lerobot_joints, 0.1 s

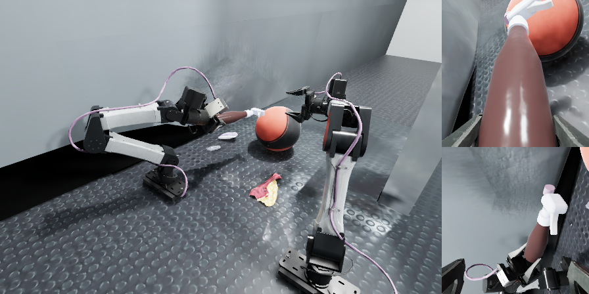R joints 21 125 108 -6 -73 72, 439 37 302, -10 99 -12, -4 -12 -99, 78. L joints -28 32 30 -23 -19 20, 250 241 236, 91 -10 -40, -29 -85 -45, 51. Camera -457 -352 691, 65 54 -54, 64 -77 0
{"right_j1.pos": 21.2, "right_j2.pos": 124.5, "right_j3.pos": 108.0, "right_j4.pos": -6.1, "right_j5.pos": -72.8, "right_j6.pos": 71.5, "right_grip.pos": 87, "left_j1.pos": -28.0, "left_j2.pos": 31.6, "left_j3.pos": 29.8, "left_j4.pos": -23.1, "left_j5.pos": -19.4, "left_j6.pos": 20.2, "left_grip.pos": 57}

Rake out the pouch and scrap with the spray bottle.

{"right_j1.pos": 21.6, "right_j2.pos": 125.0, "right_j3.pos": 108.7, "right_j4.pos": -6.7, "right_j5.pos": -73.3, "right_j6.pos": 71.4, "right_grip.pos": 86, "left_j1.pos": -18.5, "left_j2.pos": 33.7, "left_j3.pos": 32.7, "left_j4.pos": -15.9, "left_j5.pos": 2.5, "left_j6.pos": 26.9, "left_grip.pos": 12}
